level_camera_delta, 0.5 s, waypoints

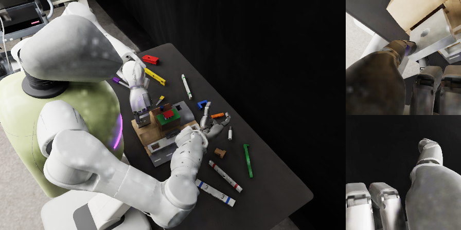R 186 857 674, 12 -10 99, -77 -64 3, 95, tips -55 -39 202, -54 -149 200, -20 -74 103, 1 -77 96, 20 -84 87. L -153 910 665, 1 100 -4, 49 -4 -87, 12, tips -41 83 195, -40 103 195, -20 74 102, 0 76 96, 18 82 86. Camera 1023, 0 80 60, 100 0 0

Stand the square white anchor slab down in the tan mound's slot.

L501501503500502499488t500500500
